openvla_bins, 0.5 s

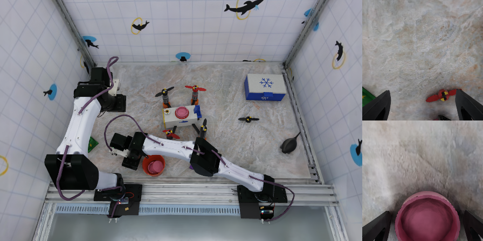R -227 178 979, -30 40 87, 23 -85 47, 70. L -272 -61 893, 2 9 100, 100 0 -1, 63. Camera 950, -2 -49 -87

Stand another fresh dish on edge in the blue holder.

128 128 128 127 127 129 36 128 128 128 128 128 128 173
